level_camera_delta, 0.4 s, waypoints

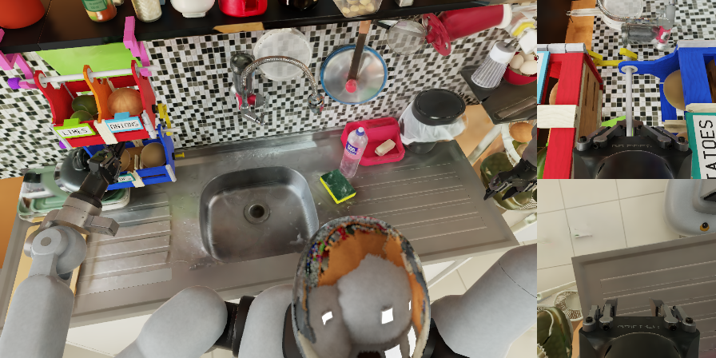R 634 825 476, 0 100 0, -100 0 0, 48. L -354 639 543, 26 -8 96, -2 100 8, 10. Camera 1127, 0 84 55, 100 0 0

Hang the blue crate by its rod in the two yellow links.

R500500500500500500501 L499498501500500500514
